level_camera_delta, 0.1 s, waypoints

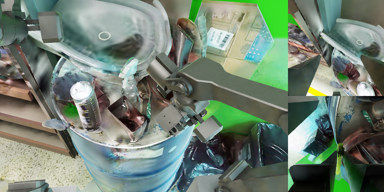R 136 581 352, 20 93 32, -59 -14 79, 9. L -264 388 455, -8 64 76, 99 0 11, 86. Camera 717, 2 82 57, 100 -2 0

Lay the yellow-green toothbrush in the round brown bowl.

R503478544491461507491 L500499500500500500500
